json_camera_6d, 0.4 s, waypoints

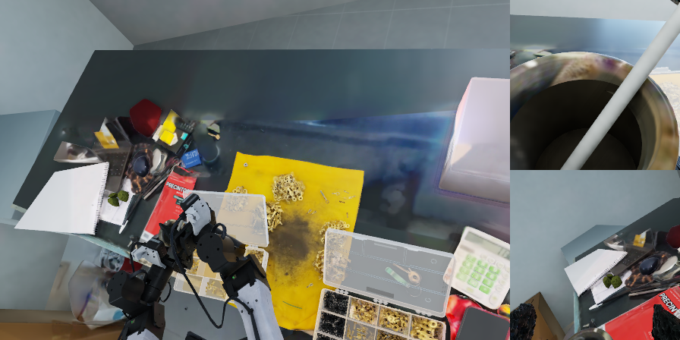R -197 114 725, -83 -37 42, 56 -57 60, 74. L -204 180 817, 38 -79 47, 88 16 -44, 71. Camera 875, -35 -35 -87
{"right": {"position": [-0.197, 0.114, 0.725], "rotation": [-0.017, -0.731, -0.682, 0.563, -0.571, 0.598], "gripper": 0.074}, "left": {"position": [-0.204, 0.180, 0.817], "rotation": [-0.275, -0.586, -0.762, 0.883, 0.160, -0.441], "gripper": 0.071}}

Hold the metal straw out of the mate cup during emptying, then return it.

{"right": {"position": [-0.156, 0.132, 0.685], "rotation": [-0.015, -0.736, -0.677, 0.568, -0.564, 0.600], "gripper": 0.086}, "left": {"position": [-0.206, 0.177, 0.814], "rotation": [-0.273, -0.586, -0.763, 0.884, 0.159, -0.439], "gripper": 0.030}}
